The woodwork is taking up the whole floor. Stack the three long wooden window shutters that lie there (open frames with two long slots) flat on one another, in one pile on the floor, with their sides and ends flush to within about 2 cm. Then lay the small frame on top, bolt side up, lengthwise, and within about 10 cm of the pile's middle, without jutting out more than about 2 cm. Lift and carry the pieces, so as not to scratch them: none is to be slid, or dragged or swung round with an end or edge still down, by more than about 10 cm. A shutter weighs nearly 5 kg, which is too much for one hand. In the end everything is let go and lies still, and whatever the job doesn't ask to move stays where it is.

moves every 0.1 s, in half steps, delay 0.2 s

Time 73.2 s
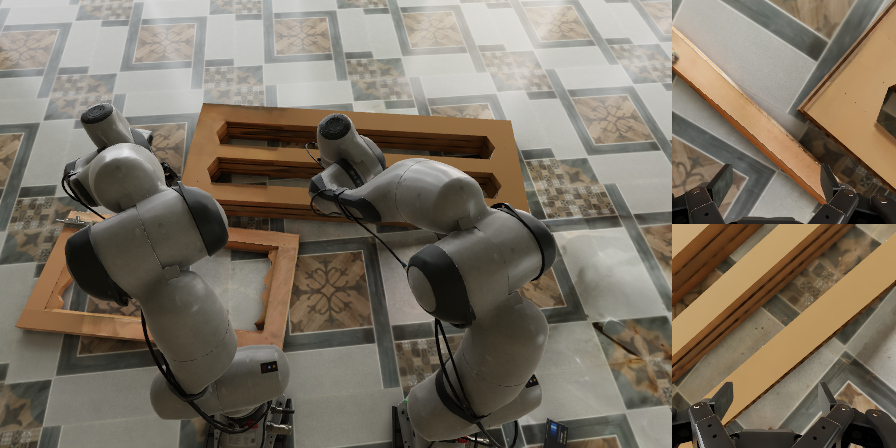C561 R505745416508597523572511431089e551630306 L370750406500600503580498560089e430631315

R465586432490482498500 L444568438493526501500
R473586438489486500500 L462566448493522501500
R471586437490486498500 L457570448493522501500
R471588437490484498500 L456574447493524501500
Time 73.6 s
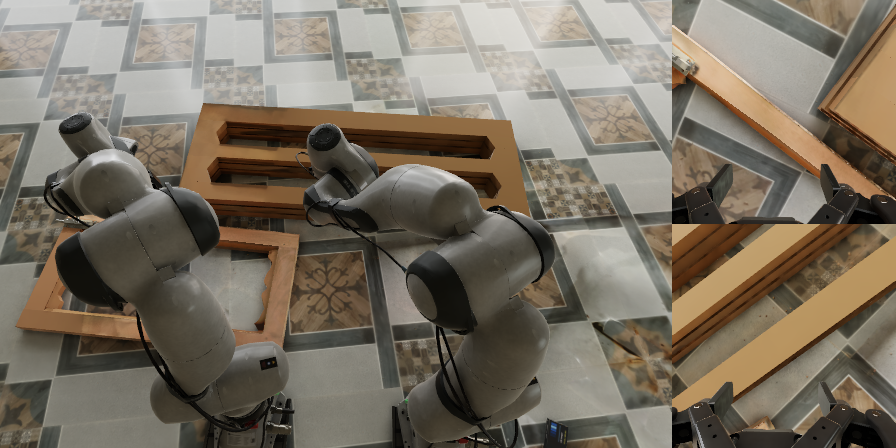C561 R500746411508596525577510437089e550629304 L359750399500600504585498552089e427631314

R465588432490482498500 L446576443493526501500
R473586438490486498500 L459576454494522499500
R474588436490486498500 L455580454494522499500
R472588435490486498500 L451584457492522499500
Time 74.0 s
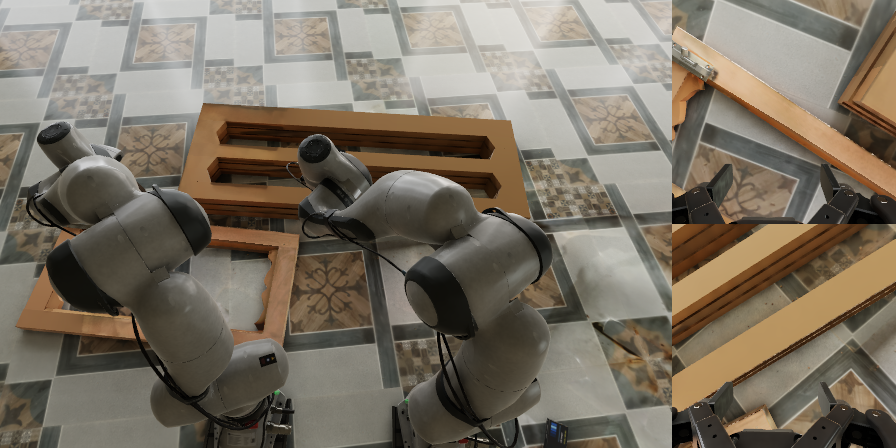C561 R494747406507596527582510444089e549628302 L350750393499600504590499544089e424631312

R467590431490484498500 L442588452492524499500
R475588438490488498500 L456586465492520499500
R474588436490488498500 L449586467494520499500
R472590435490488498500 L445588467495522498500
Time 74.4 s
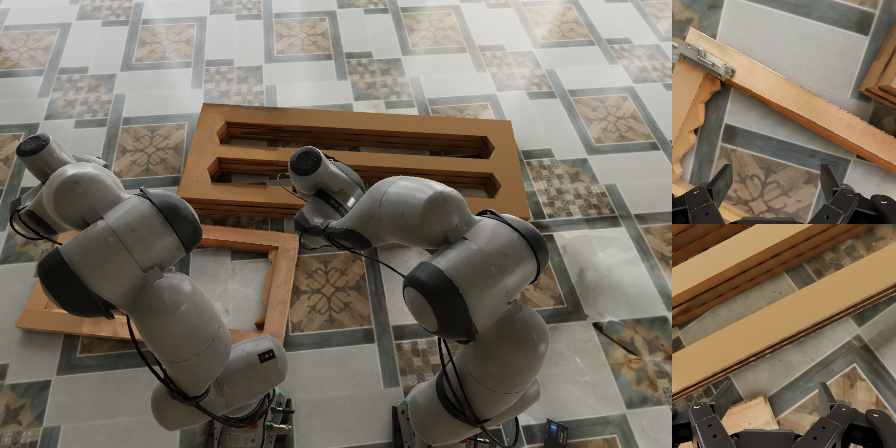C561 R489749401507596529587509451089e548628301 L341751385499600503593500536089e421631311

R467594431490486498500 L436590461495524498500
R476590437489492500500 L450588469493520497500
R474592436489492500500 L448590468493520497500
R472596435490490498500 L448592468493520497500
